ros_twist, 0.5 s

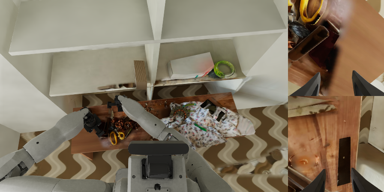R 580 189 43, 20 3 -98, 98 8 21, 37. L 398 356 131, -3 -2 -100, -68 73 1, 45. Camera 37 50 1335, 44 -1 -90, 0 -100 1

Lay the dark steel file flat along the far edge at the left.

right_twist: {linear: {x: -0.098, y: -0.018, z: 0.119}, angular: {x: 0.00, y: 0.00, z: 0.37}}
right_gripper: {position: 0.038}
left_twist: {linear: {x: 0.000, y: 0.000, z: 0.000}, angular: {x: 0.00, y: 0.00, z: 0.00}}
left_gripper: {position: 0.046}
